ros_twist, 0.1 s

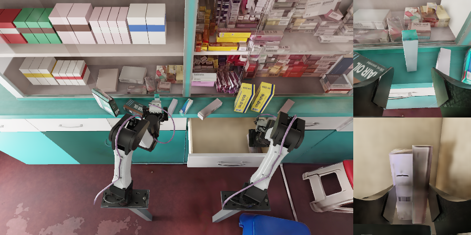R 346 -420 71, 48 0 -88, 1 -100 0, 55. L 459 152 272, 100 -2 -6, -2 -100 -2, 74. Camera -165 26 1185, 53 2 -85, 2 -100 -1

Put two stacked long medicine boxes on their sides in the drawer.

right_twist: {linear: {x: -0.008, y: -0.010, z: -0.023}, angular: {x: 0.03, y: -0.02, z: 0.00}}
right_gripper: {position: 0.049}
left_twist: {linear: {x: 0.000, y: 0.000, z: 0.000}, angular: {x: 0.00, y: 0.00, z: 0.00}}
left_gripper: {position: 0.073}
